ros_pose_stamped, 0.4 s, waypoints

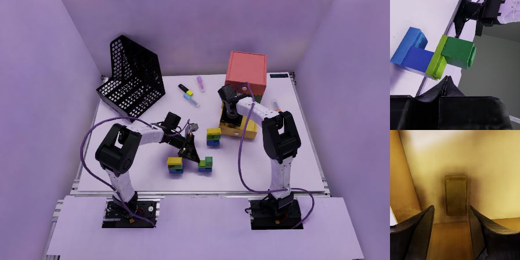R 401 -147 41, 39 -11 -92, -30 -95 -1, 47. L 191 16 86, -31 -88 -35, -10 -33 94, 0. Camera -185 8 952, 52 2 -86, 0 -100 -2
right_pose: {position: {x: 0.4010, y: -0.1473, z: 0.0411}, orientation: {x: 0.967, y: -0.149, z: 0.204, w: 0.027}}
right_gripper: {position: 0.0466}
left_pose: {position: {x: 0.1914, y: 0.0157, z: 0.0864}, orientation: {x: 0.810, y: -0.131, z: -0.103, w: 0.562}}
left_gripper: {position: 0.0000}

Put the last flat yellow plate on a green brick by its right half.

right_pose: {position: {x: 0.3979, y: -0.1543, z: 0.0287}, orientation: {x: 0.970, y: -0.141, z: 0.197, w: 0.032}}
right_gripper: {position: 0.0453}
left_pose: {position: {x: 0.1910, y: 0.0159, z: 0.0863}, orientation: {x: 0.810, y: -0.130, z: -0.104, w: 0.562}}
